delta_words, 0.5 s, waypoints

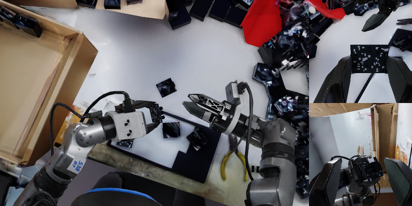R 77 756 143, -90 -8 43, -13 99 -8, 52. L -2 766 117, 83 45 32, 21 28 -94, 40. Camera 888, 0 98 18, 100 0 0

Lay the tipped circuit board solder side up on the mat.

R right 1 down 1 away 1 tipaway 0 open 1 L left 6 down 43 near 39 tipnear 4 cw 15 tipleft 30 close 7
